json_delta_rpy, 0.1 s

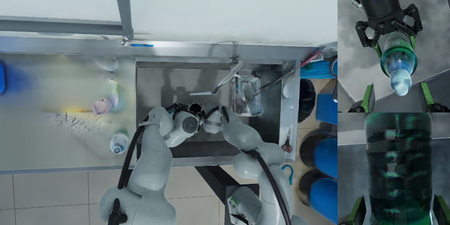R 462 75 105, 17 93 -32, -98 19 1, 88. L 464 70 287, -1 0 -100, -91 42 0, 62. Camera 598 285 1506, -9 -14 -99, 0 -99 14

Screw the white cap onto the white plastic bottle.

{"right": {"position": {"x": -1.9, "y": -10.5, "z": 0.2}, "rotation": {"roll": -0.4, "pitch": -0.8, "yaw": 0.5}}, "left": {"position": {"x": 1.9, "y": 3.3, "z": 10.9}, "rotation": {"roll": -0.1, "pitch": 0.3, "yaw": 0.0}, "grip": 0.77}}
